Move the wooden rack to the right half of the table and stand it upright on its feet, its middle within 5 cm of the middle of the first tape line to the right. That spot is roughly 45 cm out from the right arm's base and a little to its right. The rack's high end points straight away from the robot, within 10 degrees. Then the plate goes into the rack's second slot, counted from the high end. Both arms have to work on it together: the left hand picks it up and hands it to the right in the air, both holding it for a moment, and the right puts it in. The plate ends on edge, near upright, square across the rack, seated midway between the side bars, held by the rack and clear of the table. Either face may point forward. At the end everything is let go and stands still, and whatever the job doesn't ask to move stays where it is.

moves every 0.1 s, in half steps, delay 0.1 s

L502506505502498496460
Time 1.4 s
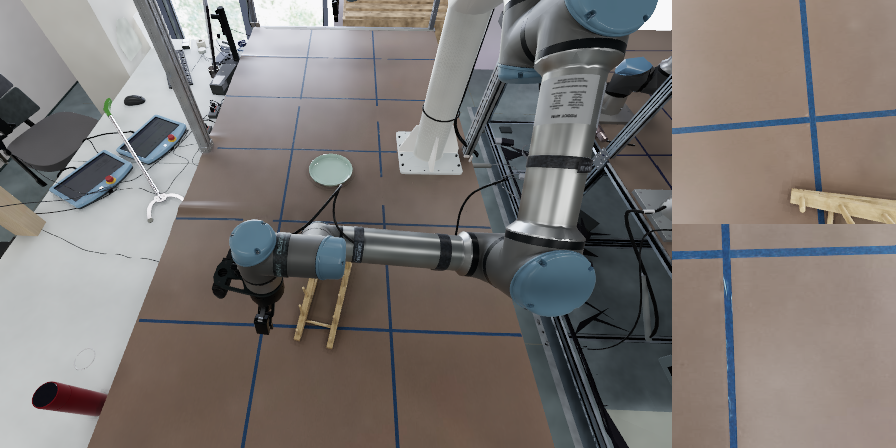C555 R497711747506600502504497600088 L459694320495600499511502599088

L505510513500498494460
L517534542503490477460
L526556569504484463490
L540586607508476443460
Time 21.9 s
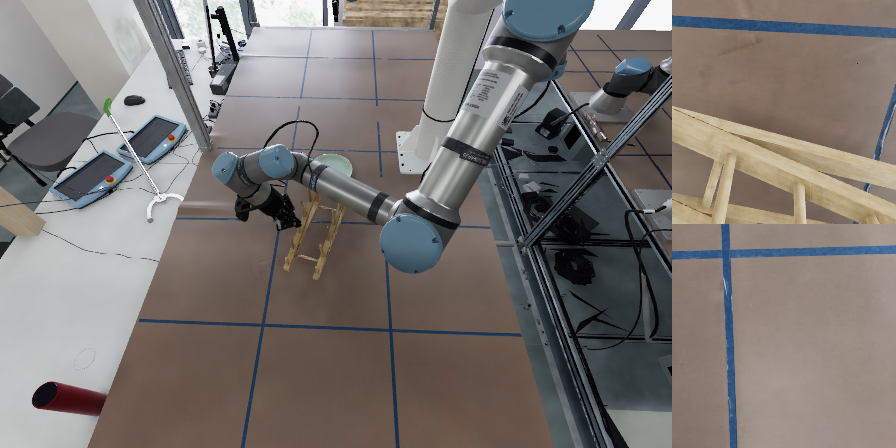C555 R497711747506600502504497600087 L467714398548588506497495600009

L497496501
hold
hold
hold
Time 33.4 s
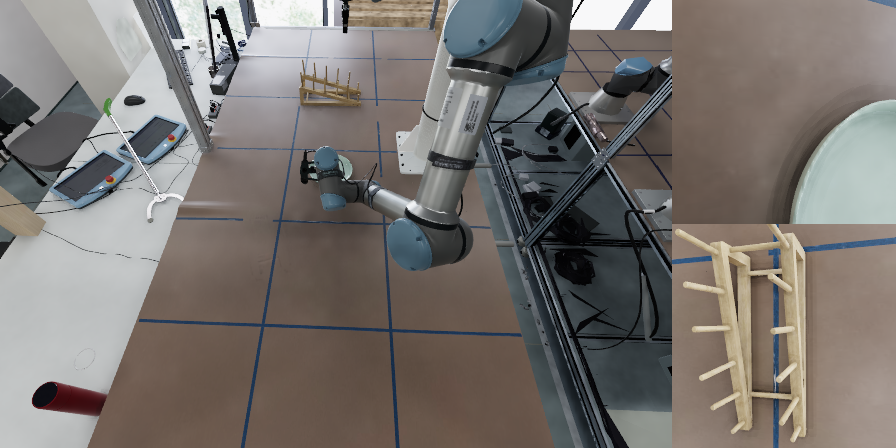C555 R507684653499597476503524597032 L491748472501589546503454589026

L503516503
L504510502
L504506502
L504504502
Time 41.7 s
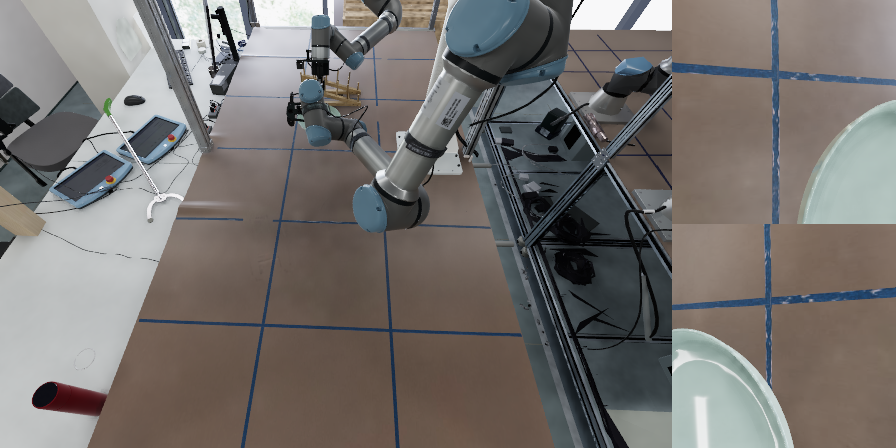C555 R480719558498588453503547588003 L479718515501588547503453588004

L498502499500500500532
L498502499500500500532
L498502499500500500532
L499502497500500500524
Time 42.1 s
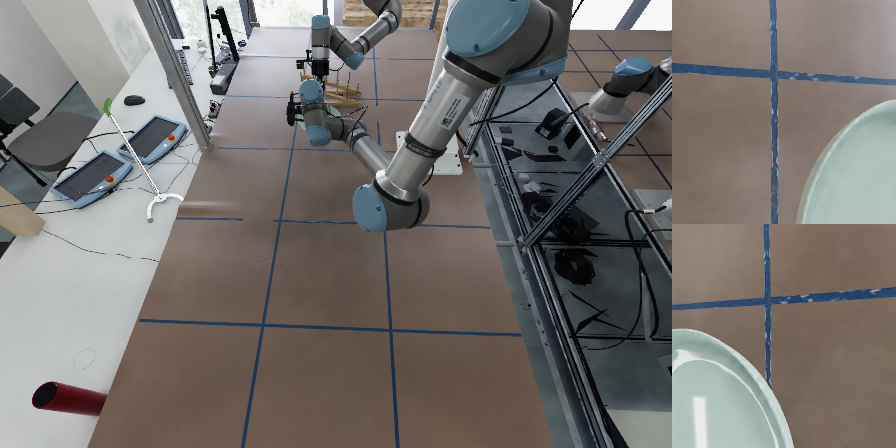C555 R480719558498588453503547588003 L479718516501588547503453588018

L499502497500500500510
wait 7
L500492496
L499484491
L501452477503500499500
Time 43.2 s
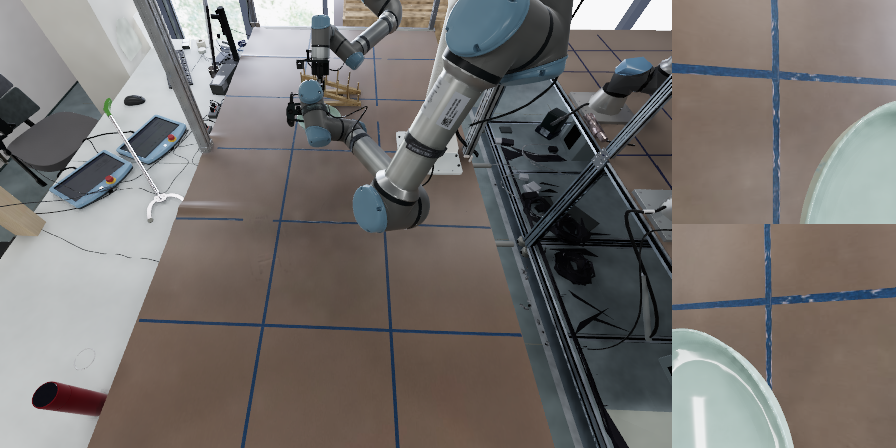C555 R480719558498588453503547588003 L478719515501588547503453588036

L504420465504500500500
R499494502504498502497 L511388457520500499540
R498490506505496504497 L521364454533500498540
R496464524514486512497 L531344456551500497540
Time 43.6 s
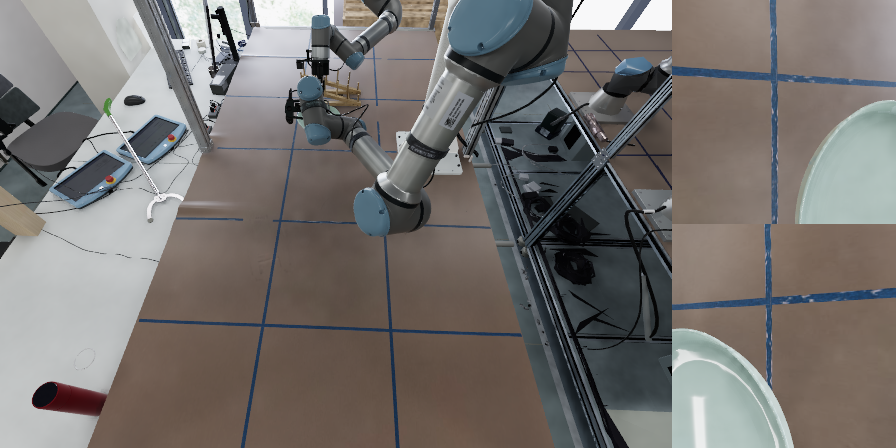C555 R480718558498588453502547588003 L479711511502587549503451587036

R494440541523476522497 L540330460564500498540
R491406565538460535497 L546328462571502496540
R489380586548450546497 L549330464572502497528
R488360603559440552497 L543362470559502498514
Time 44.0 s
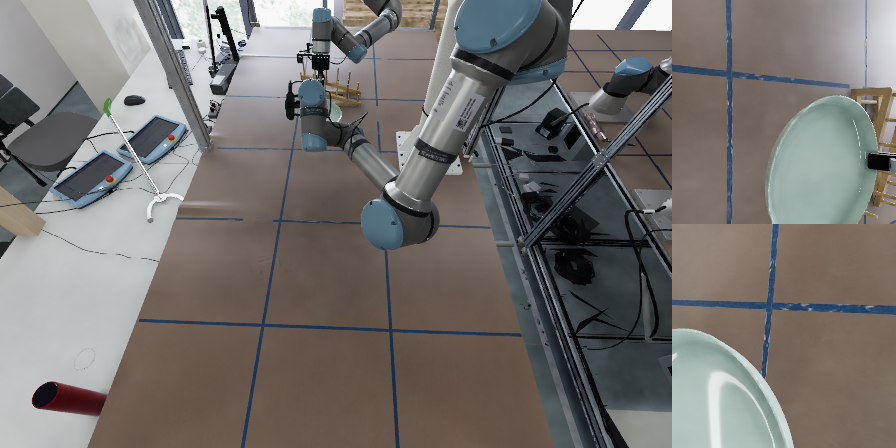C555 R479712562494592460490539591003 L482692507502573569502431573075

R486346613563436556497 L533394477546502497512
R486340618566432560497 L524432484530502499507
R486334618566430560497 L515460491518500499500
R488334620567430562497 L506480496509500499500
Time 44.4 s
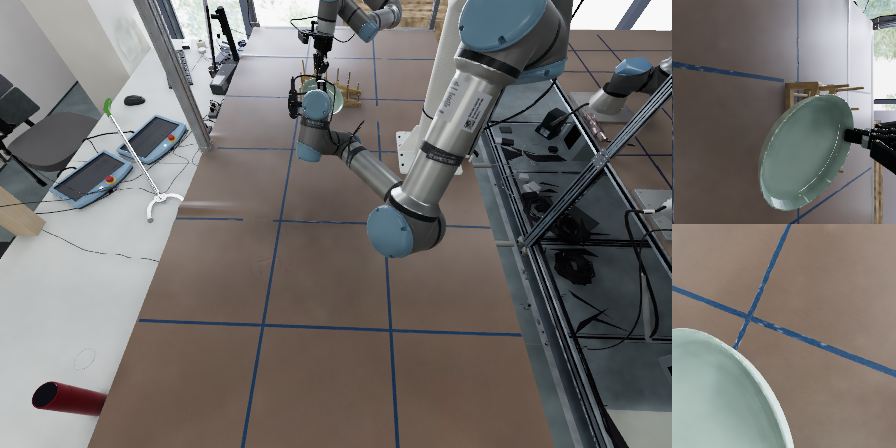C555 R477695574480596480460510591003 L487678504503556582502417556088

R487338622567430562497 L503490499
R486358628567430562497 L500496500
R487382633568430560497
R487414644568432560497
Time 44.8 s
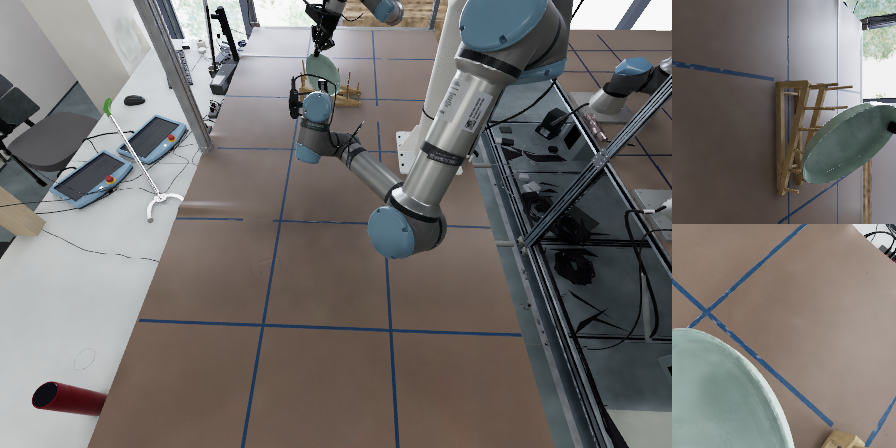C555 R475676588458591497438473574003 L487676503503554584502416554088

R485440652568432560497
R484460655567432562497
R485472658567432562497
R488478646561438557497
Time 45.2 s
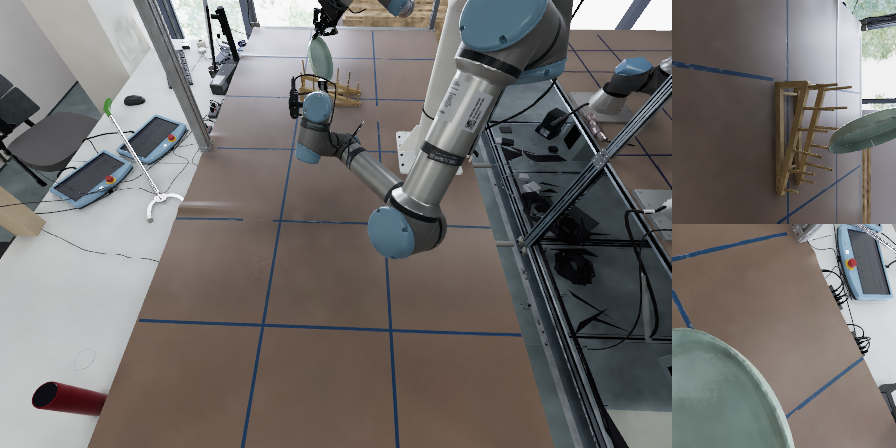C555 R473668606436576505432440542003 L487676503503554584502416554088

R490482634555444551497
R495486602542458539497
R498492575530470527497
R500496548519482516497
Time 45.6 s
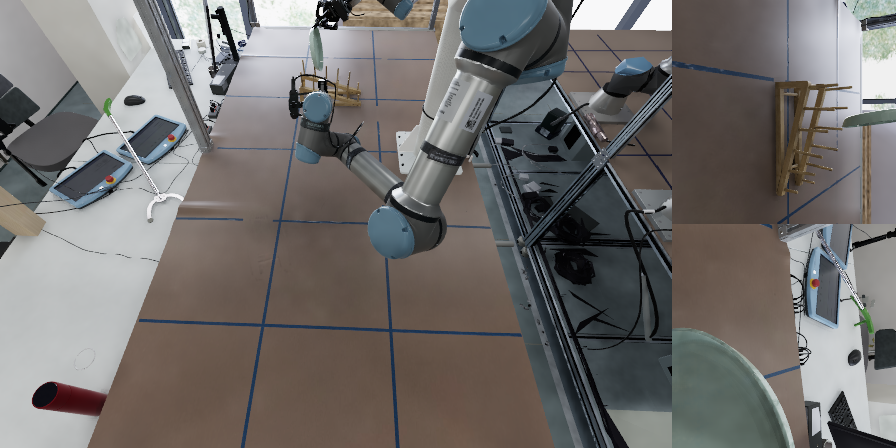C555 R471665622420559503441420510003 L487676503503554584502416554088

R499500528511490509497
R500502515507494505497
R499504508
R500504504
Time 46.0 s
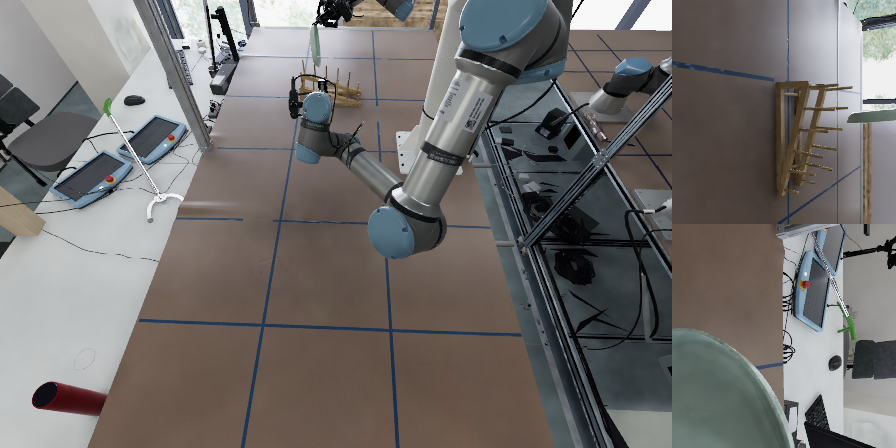C555 R471664626416555502445416502003 L487676503503554584502416554088

R501504503
R501504503
hold
hold
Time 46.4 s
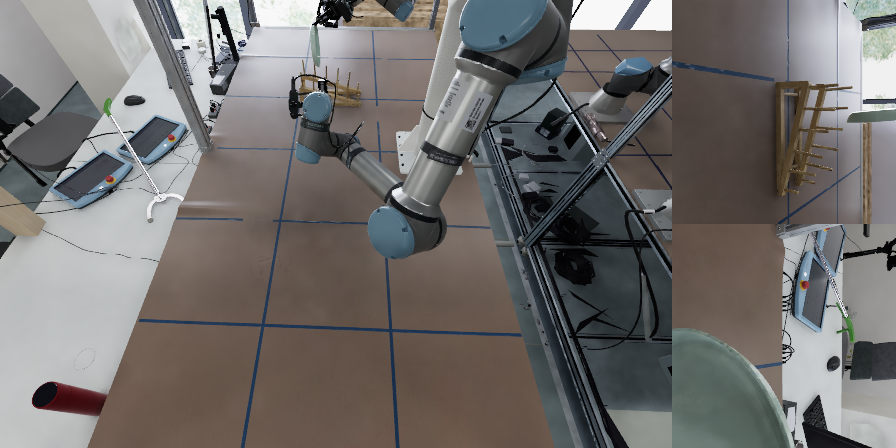C555 R471665626416554502446416501003 L487676503503554584502416554088

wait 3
R500506500
R500512500
R503538499
R504562500
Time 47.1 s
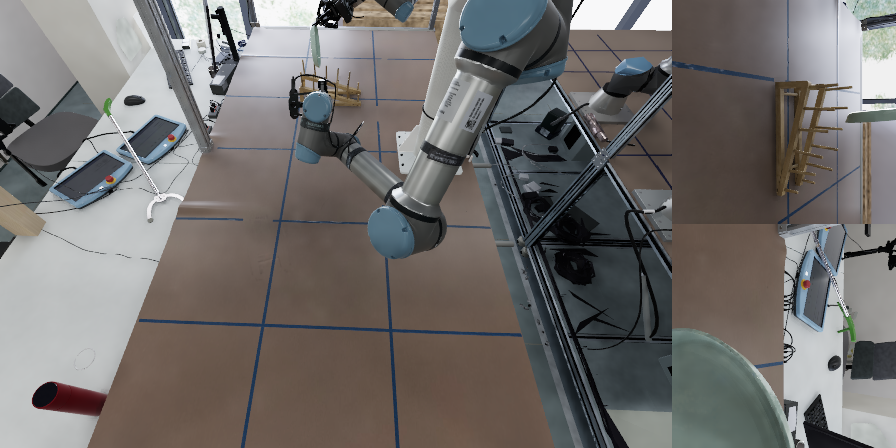C555 R472666627416554502446416501003 L487676503503554584502416554088

R507588499
R509606499
R511616500
R511620500
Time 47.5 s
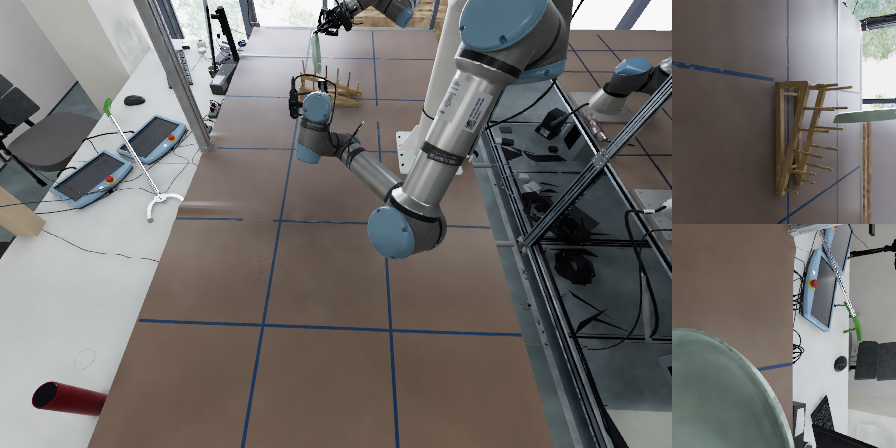C555 R472675626416554502446416501003 L487676503503554584502416554088

R511608500
R508594501
R506574500
R506560500
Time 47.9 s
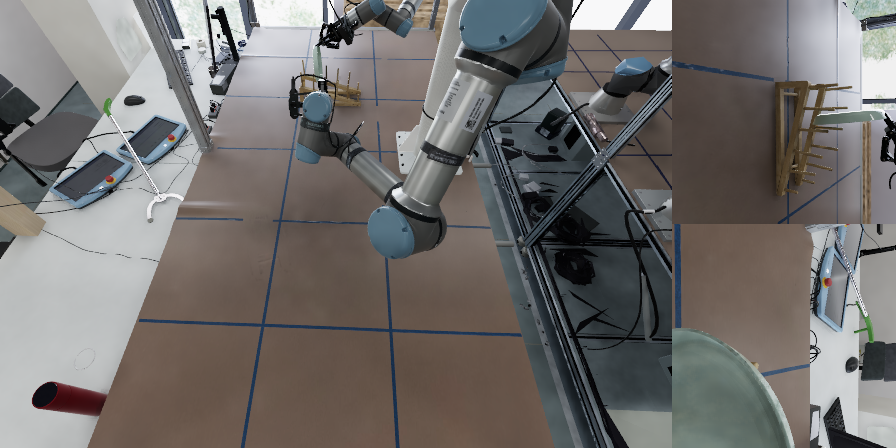C555 R473688626416554502446416501003 L487676503503554584502416554088

R504542500
R503528499
R501516498
R501508498
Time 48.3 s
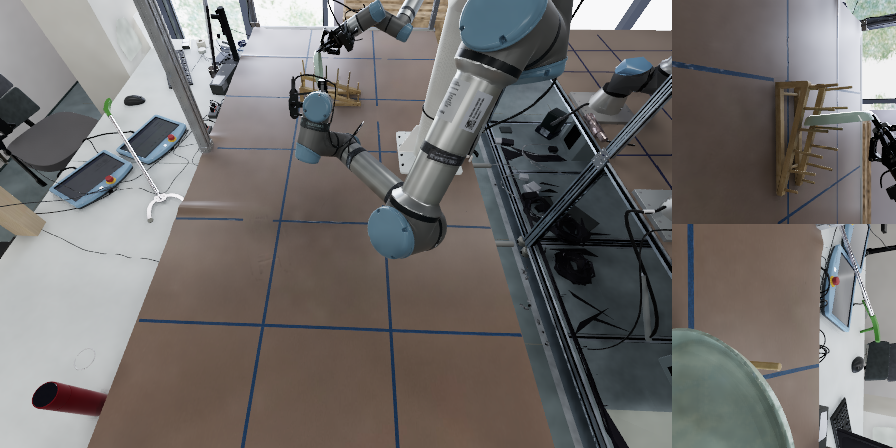C555 R474694627416554502446416501003 L487676503503554584502416554088

R499504497
hold
hold
hold
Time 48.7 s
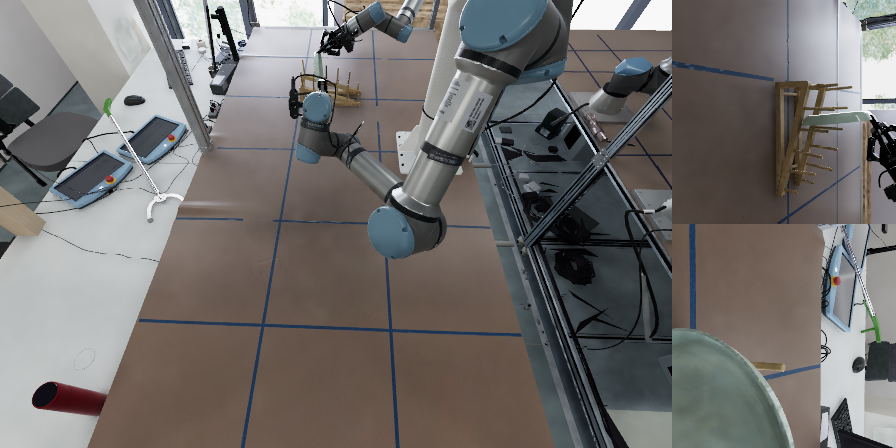C555 R474695627416554502446416501003 L487676503503554584502416554088

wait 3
R502500501500502500532
R502500501500502500532
R501500503500502500532
R500498500500500500532
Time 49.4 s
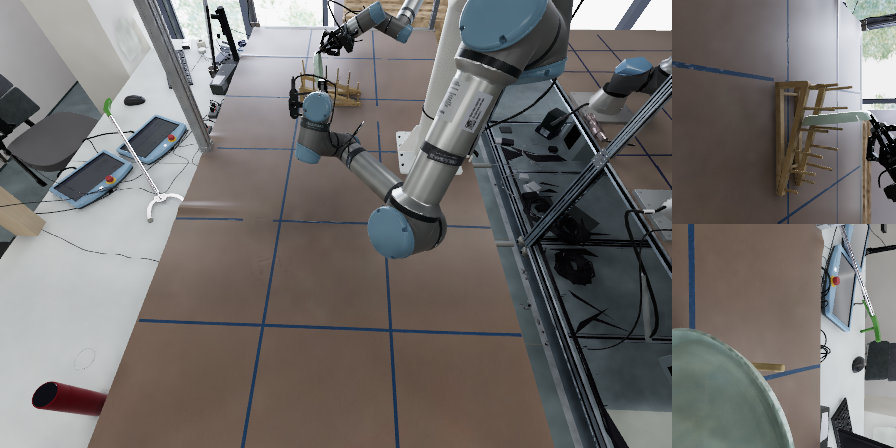C555 R474695627416554502446416501007 L487676503503554584502416554088

R500498500500500500524
R500498500500500500508
hold
hold
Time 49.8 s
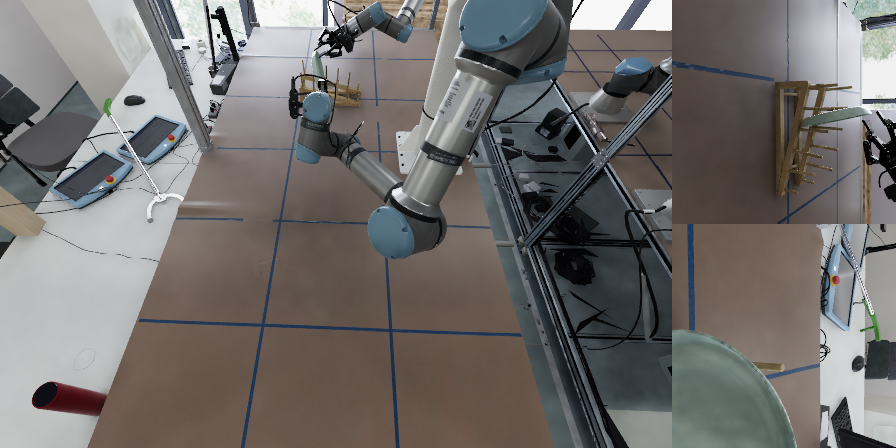C555 R474695627416554502446416501035 L487676503503554584502416554088

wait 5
R504498500
R511494500
R533480498
R555466499
R581448497500500500540
R601434496500500500540
R610428495500500500540
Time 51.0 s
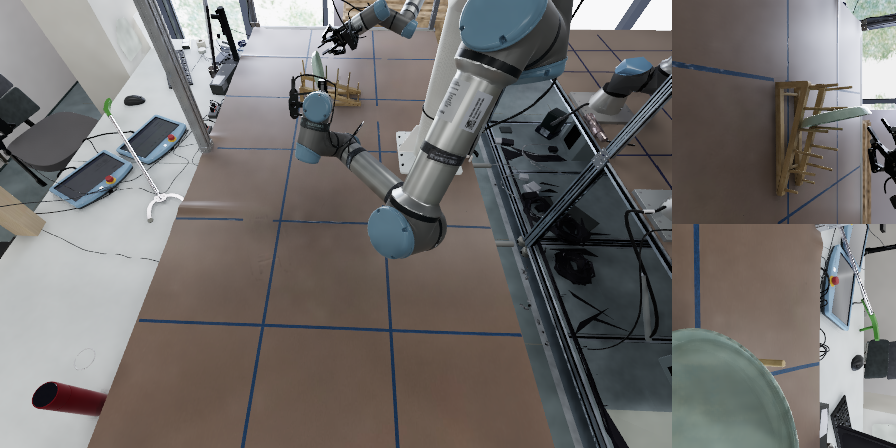C555 R480691626416554503446416501035 L487676503503554584502416554088

R614424497500500500540
R592438497498500499540
R571452496498500499528
R545468497500498500514
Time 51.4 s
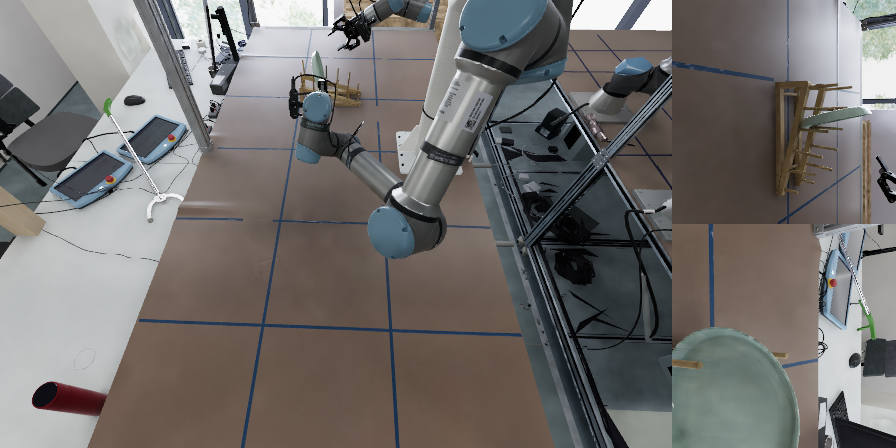C555 R493683626416555503445416501075 L487676503503554584502416554088

R525482497500500500513
R513490499500500500508
R507496499
R504498500
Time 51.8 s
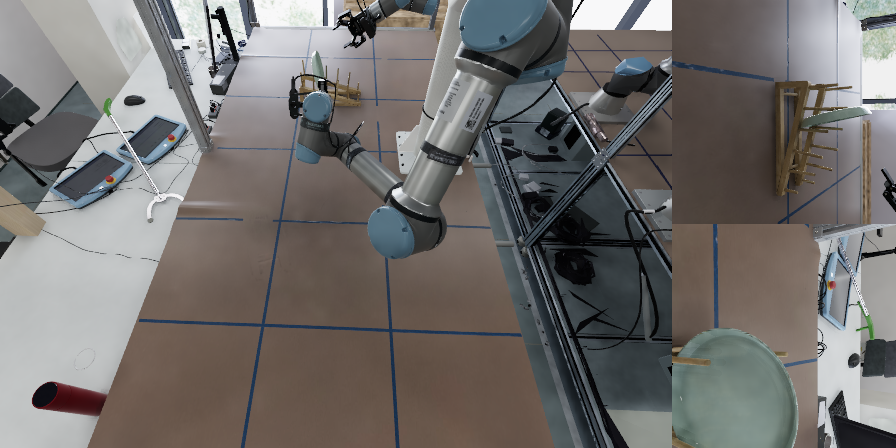C555 R497680626416555502445416501088 L487676503503554584502416554088

hold
hold
hold
hold
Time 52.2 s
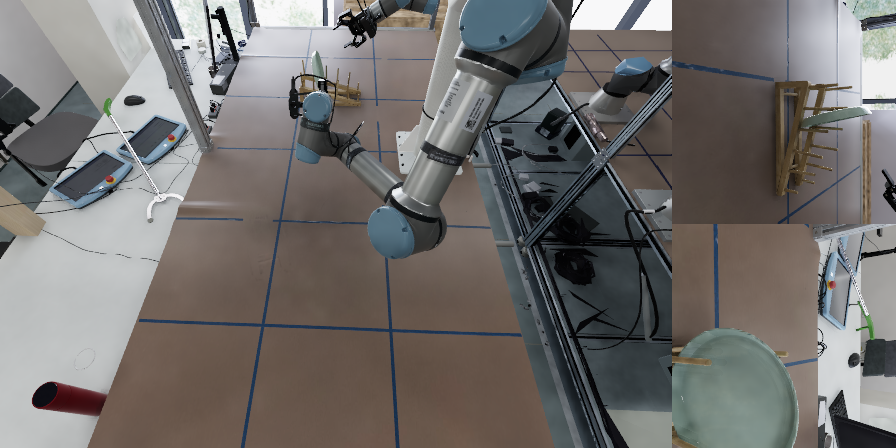C555 R497680626416555502445416502088 L487676503503554584502416554088

hold
hold
hold
hold
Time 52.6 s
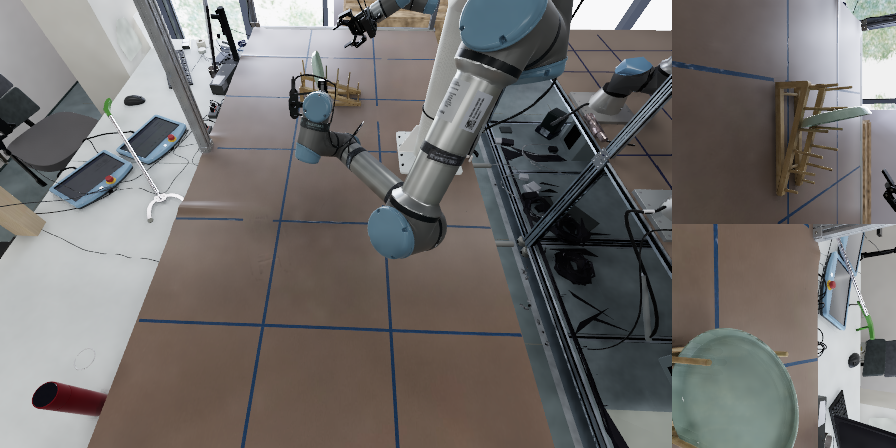C555 R497680626416555502445416502088 L487676503503554584502416554088

hold
hold
hold
hold
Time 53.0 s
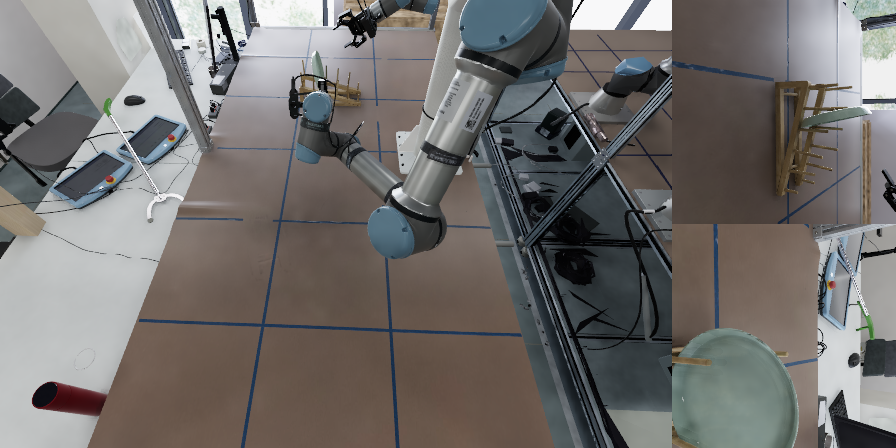C555 R497680626416555502445416502088 L487676503503554584502416554088

hold
hold
hold
hold
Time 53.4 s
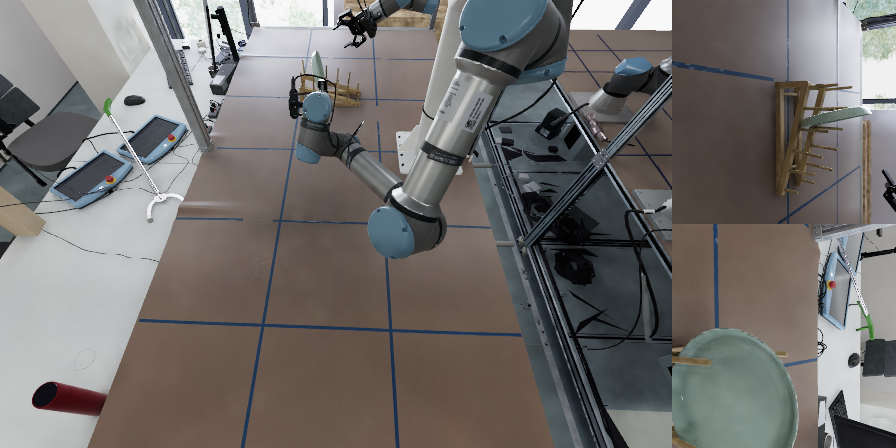C555 R497680626416555502445416502088 L487676503503554584502416554088

done
